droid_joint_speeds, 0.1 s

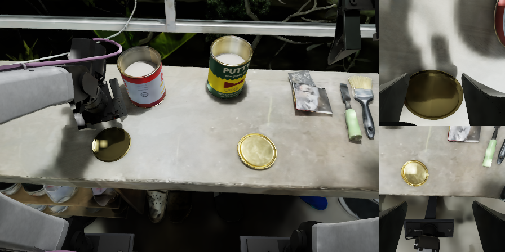R joints -10 87 111 -86 -4 -10, 284 -274 312, 47 0 -88, 2 -100 1, 87. L joints -4 93 51 -26 -11 -22, 319 227 34, 39 16 -91, 36 -93 -1, 72. Camera -9 -7 586, 50 2 -87, 2 -100 -1

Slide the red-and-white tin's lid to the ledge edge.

[0.00, 0.00, 0.00, 0.00, 0.00, 0.00, 0.00, -0.01, 0.10, -0.09, 0.20, 0.00, 0.00, 0.19]
